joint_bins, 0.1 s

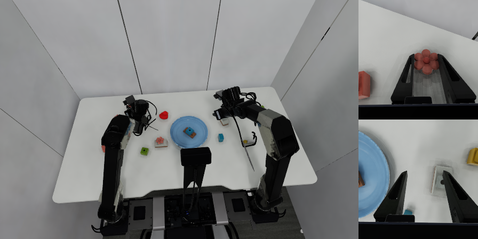R joints 18 110 -79 22 4 -4, 415 -186 87, 54 24 -80, 39 -92 -1, 54. L joints -17 134 -70 -38 42 -20, 545 286 23, 82 46 -34, 49 -87 1, 37. Camera -151 44 878, 56 -3 -83, -7 -100 -1

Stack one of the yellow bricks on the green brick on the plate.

122 132 123 130 128 127 144 128 128 128 128 128 128 59
